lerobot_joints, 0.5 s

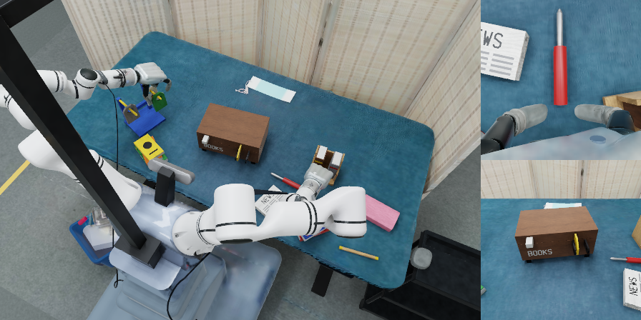R joints 32 -77 12 -100 -29 58 -44, 390 -310 52, 4 33 -94, 99 -12 0, 29, tips -2 94 122, -15 119 150, -15 87 76, -34 79 72, -51 80 66. L joints -23 -61 -45 -98 15 11 90, 447 312 168, -6 -16 -99, 94 -35 0, 73, tips 5 77 139, 19 142 151, 21 87 84, 37 78 73, 54 80 67. Camera -237 -341 1155, 48 22 -85, 42 -91 1
{"right_j1.pos": 32.3, "right_j2.pos": -77.4, "right_j3.pos": 12.3, "right_j4.pos": -99.9, "right_j5.pos": -29.4, "right_j6.pos": 57.9, "right_j7.pos": -43.6, "right_grip.pos": 28, "right_thumb_x.pos": -2.3, "right_thumb_y.pos": 94.3, "right_thumb_z.pos": 122.4, "right_index_x.pos": -14.6, "right_index_y.pos": 119.2, "right_index_z.pos": 150.3, "right_middle_x.pos": -15.4, "right_middle_y.pos": 86.7, "right_middle_z.pos": 76.4, "right_ring_x.pos": -34.2, "right_ring_y.pos": 78.5, "right_ring_z.pos": 72.4, "right_little_x.pos": -51.5, "right_little_y.pos": 80.5, "right_little_z.pos": 66.3, "left_j1.pos": -22.9, "left_j2.pos": -61.3, "left_j3.pos": -45.4, "left_j4.pos": -97.6, "left_j5.pos": 14.6, "left_j6.pos": 11.4, "left_j7.pos": 90.3, "left_grip.pos": 70, "left_thumb_x.pos": 5.1, "left_thumb_y.pos": 77.2, "left_thumb_z.pos": 138.8, "left_index_x.pos": 18.5, "left_index_y.pos": 141.5, "left_index_z.pos": 151.4, "left_middle_x.pos": 21.2, "left_middle_y.pos": 86.7, "left_middle_z.pos": 83.8, "left_ring_x.pos": 37.0, "left_ring_y.pos": 77.7, "left_ring_z.pos": 72.6, "left_little_x.pos": 54.3, "left_little_y.pos": 79.9, "left_little_z.pos": 67.2}

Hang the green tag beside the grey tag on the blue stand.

{"right_j1.pos": 32.3, "right_j2.pos": -77.4, "right_j3.pos": 12.3, "right_j4.pos": -99.9, "right_j5.pos": -29.4, "right_j6.pos": 57.9, "right_j7.pos": -43.6, "right_grip.pos": 34, "right_thumb_x.pos": -2.3, "right_thumb_y.pos": 94.4, "right_thumb_z.pos": 122.2, "right_index_x.pos": -14.6, "right_index_y.pos": 118.8, "right_index_z.pos": 150.1, "right_middle_x.pos": -15.4, "right_middle_y.pos": 86.7, "right_middle_z.pos": 76.4, "right_ring_x.pos": -34.2, "right_ring_y.pos": 78.5, "right_ring_z.pos": 72.4, "right_little_x.pos": -51.5, "right_little_y.pos": 80.5, "right_little_z.pos": 66.2, "left_j1.pos": -21.9, "left_j2.pos": -64.9, "left_j3.pos": -45.5, "left_j4.pos": -96.4, "left_j5.pos": 16.5, "left_j6.pos": 12.2, "left_j7.pos": 91.5, "left_grip.pos": 73, "left_thumb_x.pos": 5.0, "left_thumb_y.pos": 77.3, "left_thumb_z.pos": 138.6, "left_index_x.pos": 18.5, "left_index_y.pos": 141.3, "left_index_z.pos": 151.4, "left_middle_x.pos": 21.2, "left_middle_y.pos": 86.7, "left_middle_z.pos": 83.8, "left_ring_x.pos": 37.0, "left_ring_y.pos": 77.7, "left_ring_z.pos": 72.6, "left_little_x.pos": 54.3, "left_little_y.pos": 79.9, "left_little_z.pos": 67.2}
